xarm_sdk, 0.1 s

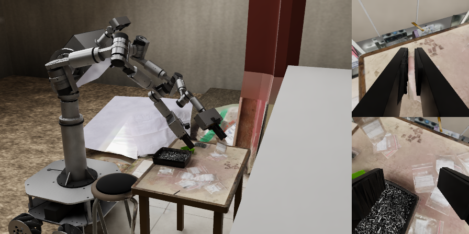R 552 -157 134, 52 26 -81, 46 -89 1, 72. L 673 30 107, 73 -32 -61, -40 -92 0, 8. Camera 1024 -1686 848, -31 89 -34, 94 33 0
right.set_servo_cartesian([551.8, -157.3, 134.1, 179.5, -35.8, 27.4])
right.set_gripper_position(848)
left.set_servo_cartesian([673.4, 30.3, 106.7, 179.7, -52.4, -23.3])
left.set_gripper_position(98)

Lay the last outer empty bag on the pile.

right.set_servo_cartesian([550.7, -154.3, 134.6, 179.7, -35.9, 27.5])
right.set_gripper_position(850)
left.set_servo_cartesian([669.3, 19.0, 99.6, 179.4, -52.5, -23.0])
left.set_gripper_position(0)
